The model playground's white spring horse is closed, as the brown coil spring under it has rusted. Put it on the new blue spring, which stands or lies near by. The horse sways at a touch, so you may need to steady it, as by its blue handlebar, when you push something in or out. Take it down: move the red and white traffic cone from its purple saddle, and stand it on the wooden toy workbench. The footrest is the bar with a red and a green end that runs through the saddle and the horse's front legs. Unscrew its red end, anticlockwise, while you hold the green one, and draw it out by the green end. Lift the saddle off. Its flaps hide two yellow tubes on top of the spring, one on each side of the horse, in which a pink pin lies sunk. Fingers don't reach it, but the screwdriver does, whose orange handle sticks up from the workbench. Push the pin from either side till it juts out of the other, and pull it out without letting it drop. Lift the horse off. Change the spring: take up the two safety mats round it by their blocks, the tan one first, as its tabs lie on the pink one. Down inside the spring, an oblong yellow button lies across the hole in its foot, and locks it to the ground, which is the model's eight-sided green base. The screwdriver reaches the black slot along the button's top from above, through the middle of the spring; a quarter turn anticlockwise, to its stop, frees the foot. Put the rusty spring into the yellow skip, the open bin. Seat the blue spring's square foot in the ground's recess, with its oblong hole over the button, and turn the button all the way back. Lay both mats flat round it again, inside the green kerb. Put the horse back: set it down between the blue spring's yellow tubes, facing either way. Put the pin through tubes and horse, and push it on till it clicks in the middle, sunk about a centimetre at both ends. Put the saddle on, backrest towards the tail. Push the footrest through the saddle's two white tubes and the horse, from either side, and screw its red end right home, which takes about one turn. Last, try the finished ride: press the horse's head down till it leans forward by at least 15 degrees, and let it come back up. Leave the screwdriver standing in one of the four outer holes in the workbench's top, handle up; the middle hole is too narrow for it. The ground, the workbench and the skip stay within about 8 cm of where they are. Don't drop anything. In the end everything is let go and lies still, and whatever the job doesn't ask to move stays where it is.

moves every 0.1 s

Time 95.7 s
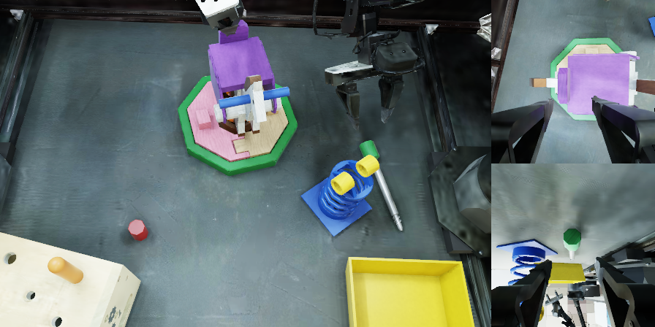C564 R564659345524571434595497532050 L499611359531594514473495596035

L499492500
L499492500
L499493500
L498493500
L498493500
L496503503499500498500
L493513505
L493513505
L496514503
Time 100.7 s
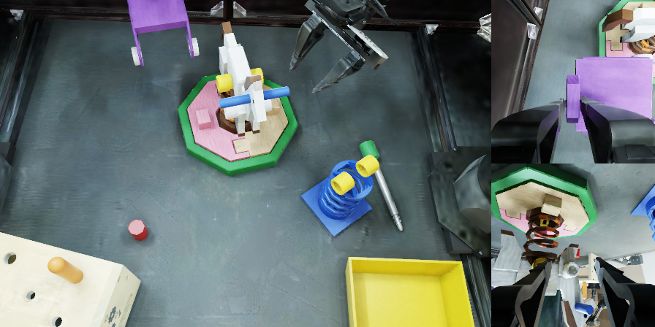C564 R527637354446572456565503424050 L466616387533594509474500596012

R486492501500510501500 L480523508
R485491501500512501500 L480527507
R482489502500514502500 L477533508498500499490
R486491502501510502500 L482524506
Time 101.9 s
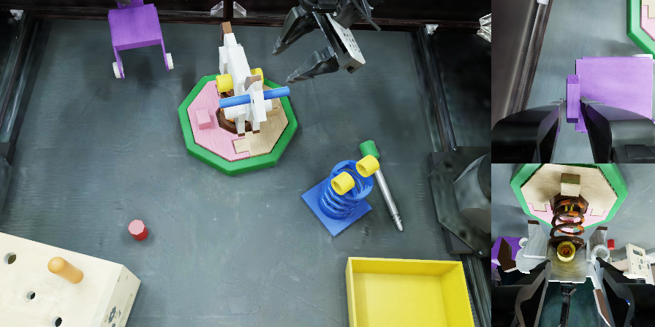C564 R518632356434571475539503408050 L453636395534593509474501597012

R493494501501504501500 L494516499497499501490
R493496500501504501500 L494515498
R494496500501503501500 L494515497
R494496500500503501500 L495514497
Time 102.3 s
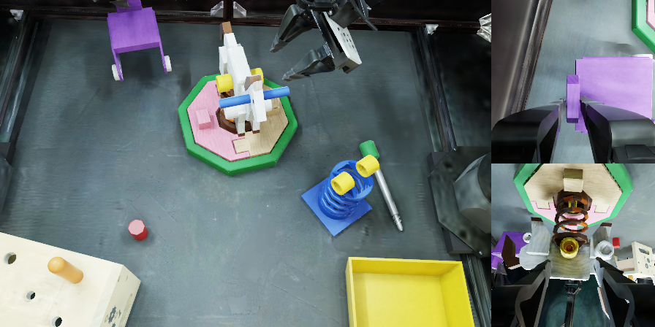C564 R517631357433571479534504406050 L451639396534594508473501596012

R495496500 L495513497
R496497500 L496510497
R496496500 L497508496
R496498500 L498507495
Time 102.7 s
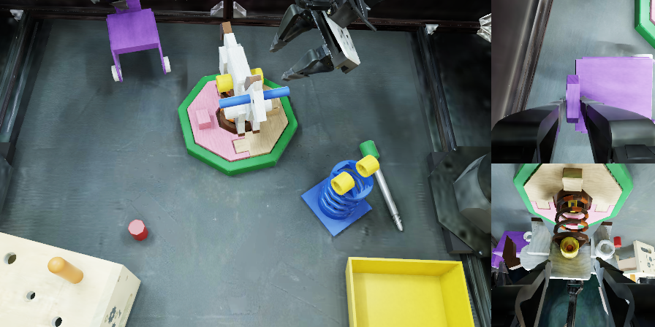C564 R516631357433571479533503406050 L451641396534594508473501596012

R496497500 L498507495
R496497500 L499505496
R496497500 L499503498
R496497500 L499502499
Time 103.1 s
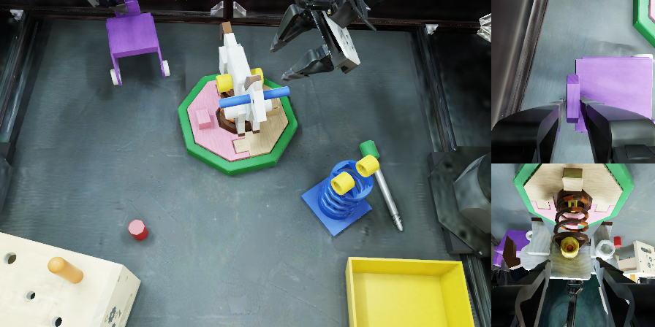C564 R516631357433571479533503406050 L450642395534594507473503596012

R496497500
R497498500
R498498500
R498498500
R497497500
R497497500
R497497500
R498498500
R497497500
R498497501
R498497501
R498498500
R498498500
R498498500
R498497501
R498498500
R498498500
R498497500
R498498501 L501503500
R498498501 L500505500
R498498501 L500507499
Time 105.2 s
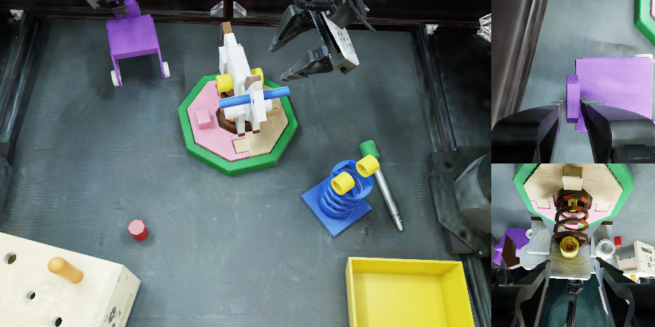C564 R516631357433571479533504406050 L450643395534594507473503596012

R498498501 L500508499
R498498501 L499509499
R498498501 L500508499
R498498501 L500508499
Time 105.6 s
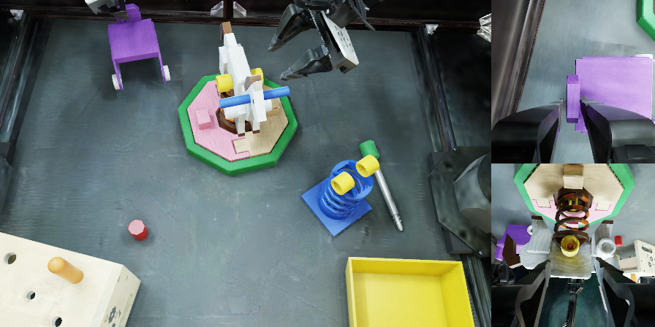C564 R516630357432571479533504406050 L450645395534594507473503596012

L500508499
L500507499
L499508499500501500490
L500508500
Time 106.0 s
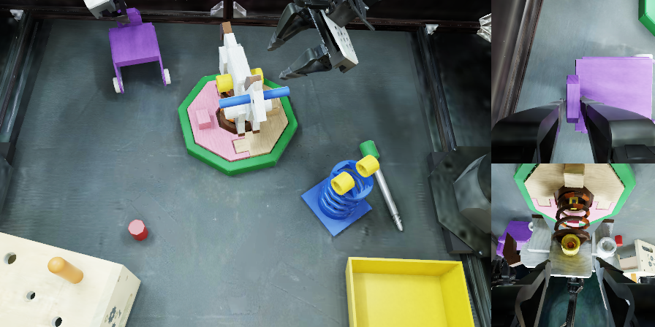C564 R515630357432571480533504406050 L450648395534594507473503596012

L500508499
L500508499
L499508499
L499508499
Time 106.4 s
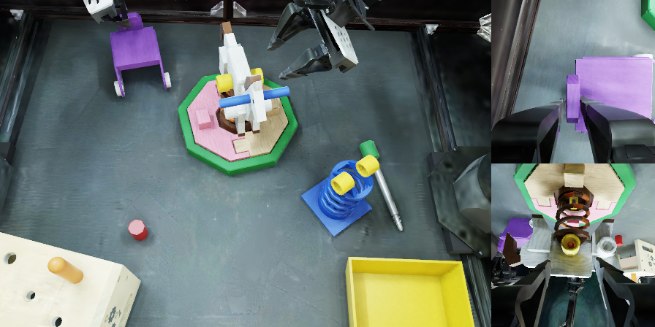C564 R515630357432571480533504406050 L450651395534594507473503596012

L499505500
L498502500
hold
hold
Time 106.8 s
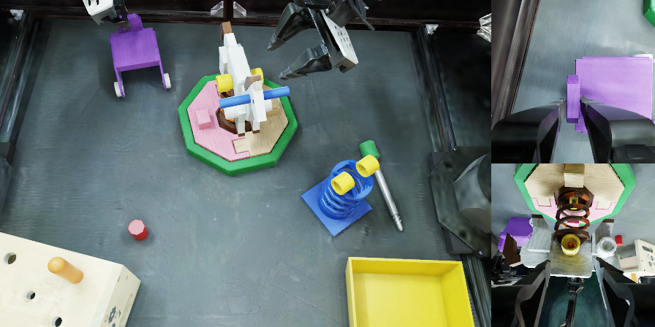C564 R515630357432570480533504406050 L450651395534594507473503596012

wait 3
R492502501501500501500 L500500500500500500524
R484503502 L500500500500500500524
R482508500500501501500 L499485502501500499519
R484512498 L497470504
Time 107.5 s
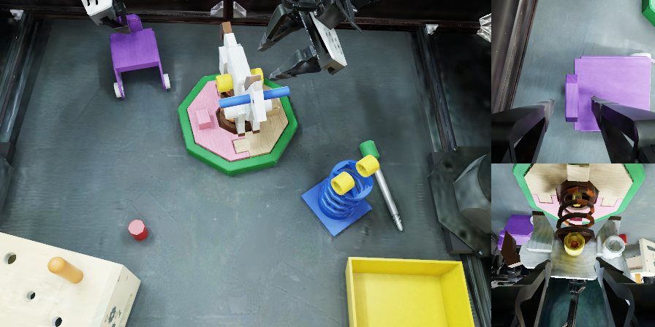C564 R511632357431570480532505405050 L449650394533594505474504596034

R489511498499500500500 L498465506503500498500
R489512498498500500500 L496463497503501498500
R487514498 L494463487502503499500
R491510499 L496470474501506499500
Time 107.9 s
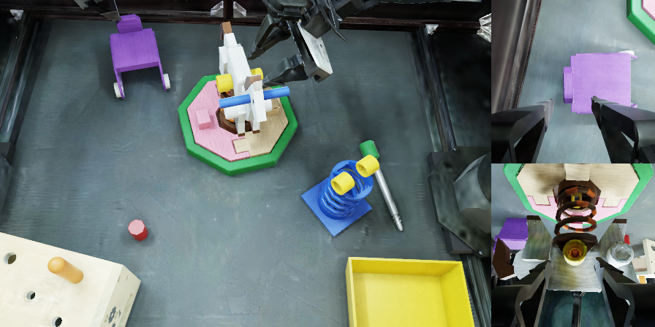C564 R508635357431569479531503405050 L447641393534594506475503597034

R495505499 L498480465501509499500
L500488458500510498500
L503493469500508499500
R502502499500500499500 L503495468499508499500
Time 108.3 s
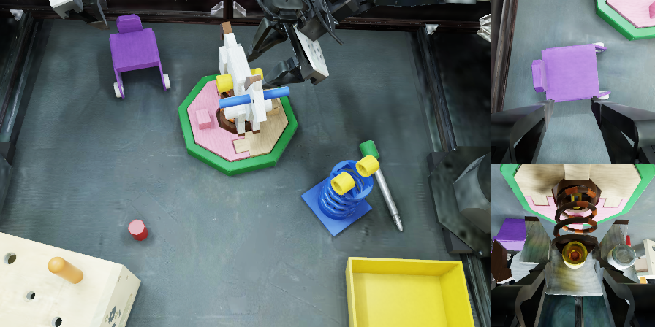C564 R506637356431569479531502405050 L445636381536593503485503599034

R504503498499499498500 L503495464499509499500
R506505496499499497500 L504495457499511499500
R505504497 L504496467499508499500
R504504498 L503495467499508499500
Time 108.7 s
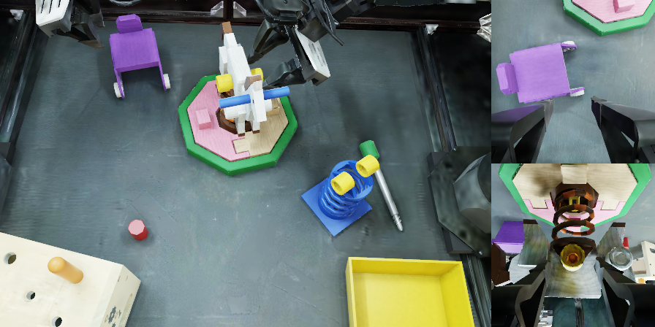C564 R507637356432570478532501405050 L446634370537593498494504600034

R503502498 L503495463499509499500
R502502498 L504494457499512498500
R502502498 L504496469500509499500
R502502498 L503496469500508499505
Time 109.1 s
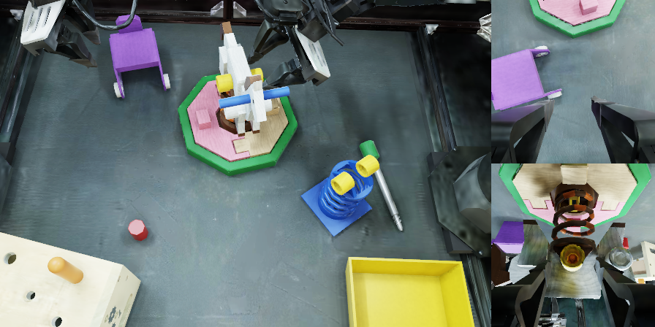C564 R507637356433571478532501405050 L446632358539592494505504600035

R503503497 L503496464499509499505
R503503497 L503494457499511499500
R502502498 L503497470499508499500
R503502498 L502497469499508499500
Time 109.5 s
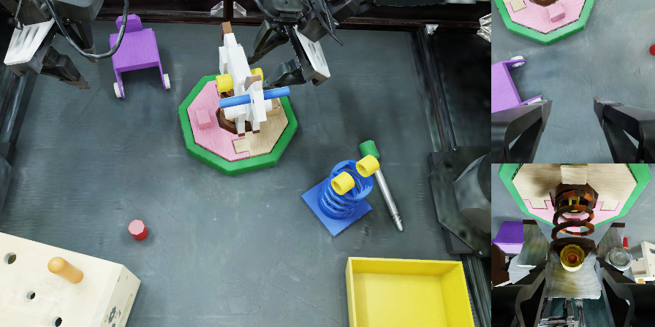C564 R507637356433571478532501405050 L446630346540591490515504599039

R502502498 L502497465499508499500
R502502498 L503495457498511499500
R502502498 L503497469498508500500
R503502498 L502498469499508500500
